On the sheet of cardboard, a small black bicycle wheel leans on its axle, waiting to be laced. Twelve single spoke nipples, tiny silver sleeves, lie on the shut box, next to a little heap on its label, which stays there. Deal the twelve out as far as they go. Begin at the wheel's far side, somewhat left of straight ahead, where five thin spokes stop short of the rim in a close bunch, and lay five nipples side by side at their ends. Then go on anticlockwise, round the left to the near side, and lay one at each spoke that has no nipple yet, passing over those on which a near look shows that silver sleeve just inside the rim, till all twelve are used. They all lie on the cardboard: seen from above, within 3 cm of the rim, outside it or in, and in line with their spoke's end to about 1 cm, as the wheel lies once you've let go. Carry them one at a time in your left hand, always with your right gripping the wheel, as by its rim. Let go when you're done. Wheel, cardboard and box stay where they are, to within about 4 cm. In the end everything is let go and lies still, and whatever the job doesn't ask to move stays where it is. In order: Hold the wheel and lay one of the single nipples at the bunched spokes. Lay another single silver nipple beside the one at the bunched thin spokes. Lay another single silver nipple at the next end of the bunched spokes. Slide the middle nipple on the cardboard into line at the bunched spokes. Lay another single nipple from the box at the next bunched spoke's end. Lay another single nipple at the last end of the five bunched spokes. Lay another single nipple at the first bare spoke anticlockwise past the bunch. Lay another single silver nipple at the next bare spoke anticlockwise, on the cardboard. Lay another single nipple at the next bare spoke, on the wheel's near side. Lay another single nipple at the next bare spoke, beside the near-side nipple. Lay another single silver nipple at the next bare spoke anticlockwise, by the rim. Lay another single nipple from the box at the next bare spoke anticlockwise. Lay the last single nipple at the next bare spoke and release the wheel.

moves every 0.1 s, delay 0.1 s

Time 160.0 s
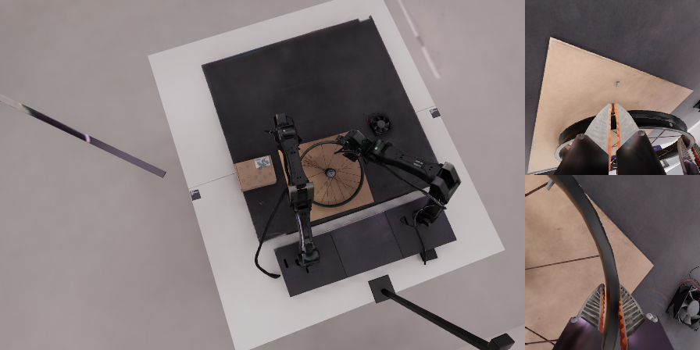C580 R598805341486592537551474582014 L540809340537593508569467565004

L511487505498489495500
L509489504498490495500
L508489504499492496500
L507486502500494497500
L505485502501495498500
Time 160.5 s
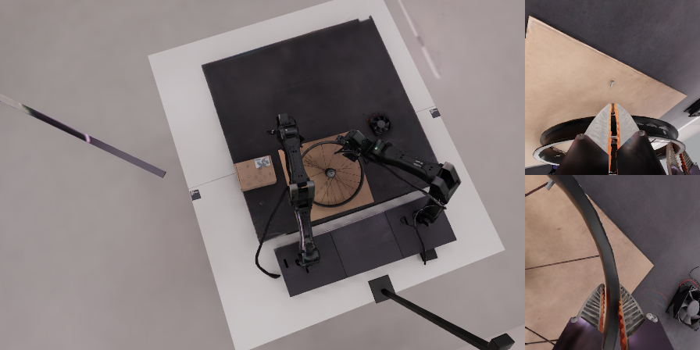C580 R598805341486592537551474582014 L543812340540591506561468572004

L504487502501496499500
L503487502501497499500
L503486502501497499500
L502486502502497499500
L502483503502497499500
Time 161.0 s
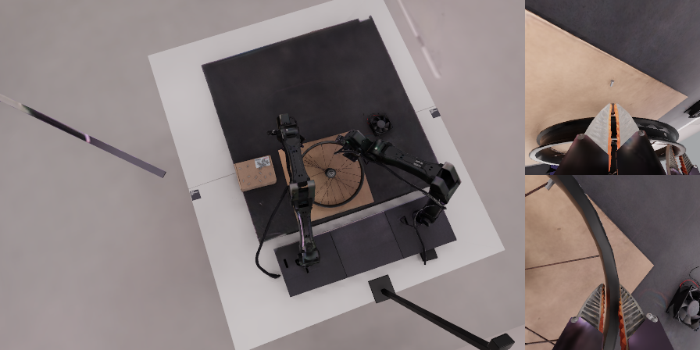C580 R598805341486592537551474582014 L544813340540591505561469573004

L501481503503497499500
L501481503503497499500
L501481503503497499500
L501482503503498499500
L501482503503499500500
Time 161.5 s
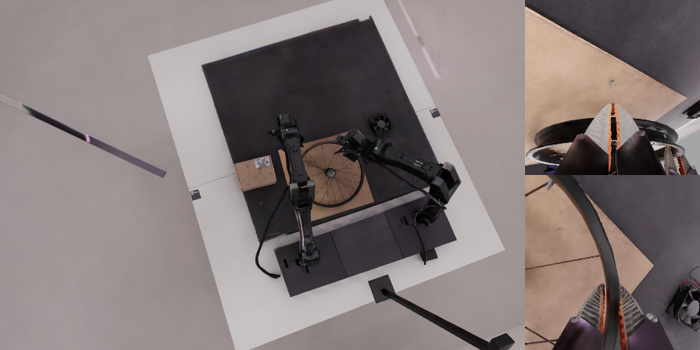C580 R598805341486592537551474582014 L545813340541591505559470575004

L500483502503499500500
L500486500
L500491498
L500494498
L500498498
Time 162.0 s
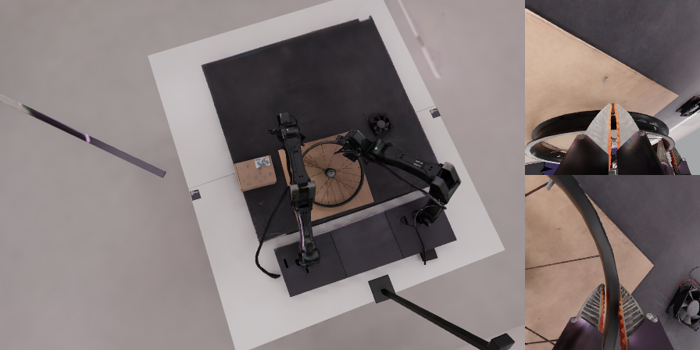C580 R598805341486592537551474582014 L545809341541591508558467575004

hold
L500502499
L500502499
L500502499
L500502500
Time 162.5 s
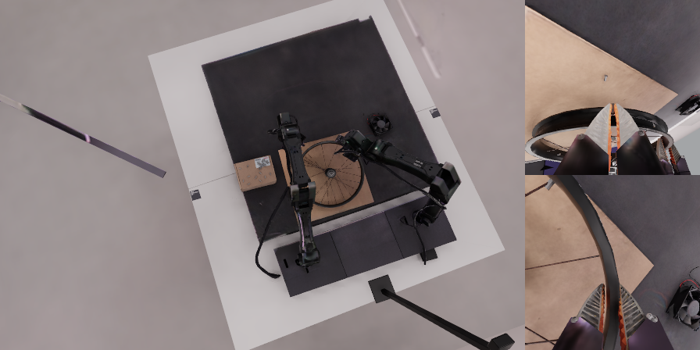C580 R598805341486592537551474582014 L545808341541591508558467575004

L500502500
L500502500
L500502500
L500502500
L500508499498501500500
L501515497497501500500
L501524496495501499500
L502533494493501499500
L502540494492501499500
L503546492490501499500
L502547493491501499500
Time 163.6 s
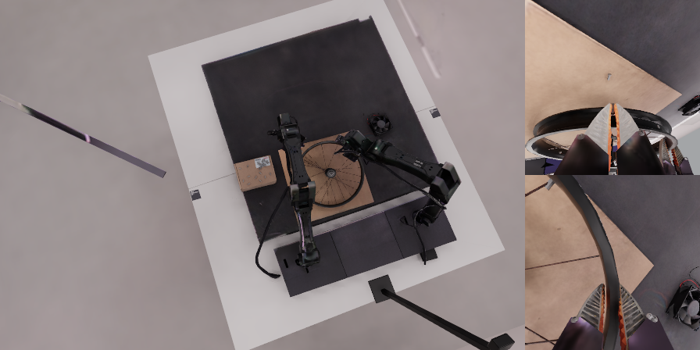C580 R598805341486592537551474582014 L545810339542591505558469576004

L502545493491501499500
L502540495493501499500
L501537497494501499500
L501533497495501499500
L501532497495501499500
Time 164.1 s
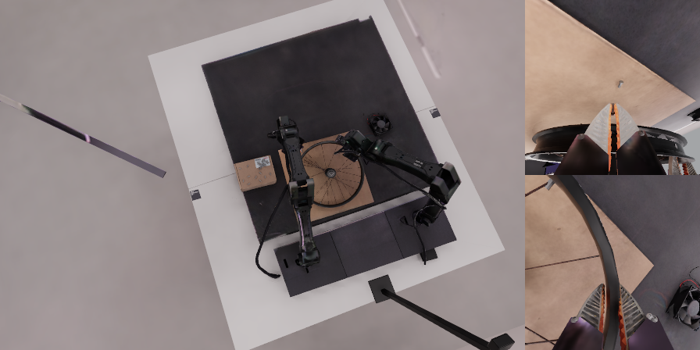C580 R598805341486592537551474582014 L546818337543590498557474578004

L501531497495501499500
L501529497496501500500
L501529497496501500500
L501528498496501500500
L501526498496501500500
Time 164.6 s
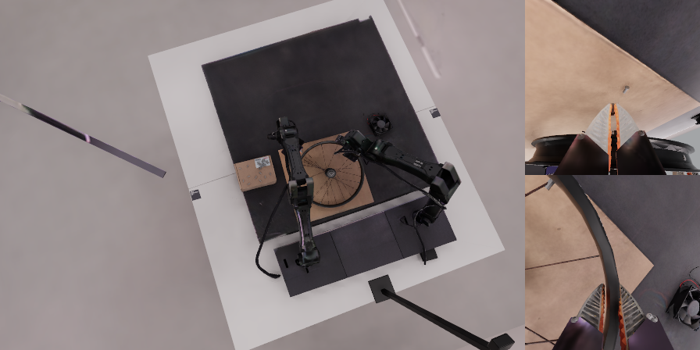C580 R598805341486592537551474582014 L546821336543590496557476578004

L501526498496501500500
L501524499497501500500
L500521499
L500520500
L500518500
